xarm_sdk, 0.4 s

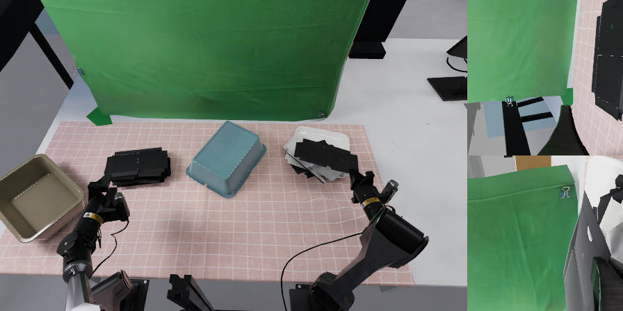R 387 -449 134, 97 11 -21, -21 2 -98, 1. L 279 347 209, 96 2 -29, -29 -1 -96, 49. Camera -101 -39 941, 56 1 -83, 2 -100 0
right.set_servo_cartesian([386.9, -448.8, 133.9, -102.0, 2.7, -83.9])
right.set_gripper_position(7)
left.set_servo_cartesian([278.6, 347.4, 208.7, -106.9, -0.4, -89.0])
left.set_gripper_position(415)

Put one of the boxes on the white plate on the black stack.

right.set_servo_cartesian([387.7, -420.0, 140.5, -101.7, 0.9, -83.4])
right.set_gripper_position(4)
left.set_servo_cartesian([278.6, 347.2, 208.8, -106.9, -0.4, -89.0])
left.set_gripper_position(417)
